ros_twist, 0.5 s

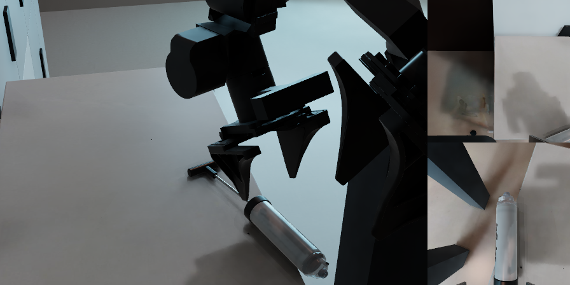R 345 -7 66, -24 43 -87, 94 32 -10, 74. L 337 245 219, 72 -1 -69, 0 -100 1, 74. Camera 556 639 542, -18 -83 -52, -98 21 0

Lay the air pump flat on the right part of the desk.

right_twist: {linear: {x: -0.029, y: 0.055, z: -0.063}, angular: {x: 0.01, y: -0.01, z: 0.01}}
right_gripper: {position: 0.074}
left_twist: {linear: {x: 0.000, y: 0.000, z: 0.000}, angular: {x: 0.00, y: 0.00, z: 0.00}}
left_gripper: {position: 0.074}
